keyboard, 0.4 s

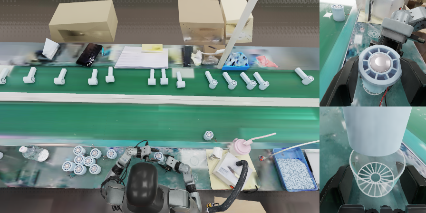R 26 1086 175, -84 38 39, 42 0 91, 54. L 5 998 183, 96 26 -8, -5 -11 -99, 47. Camera 1109, 1 89 46, 100 -1 0

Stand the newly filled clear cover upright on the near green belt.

R> x41 L> a1 f1 s1 x46
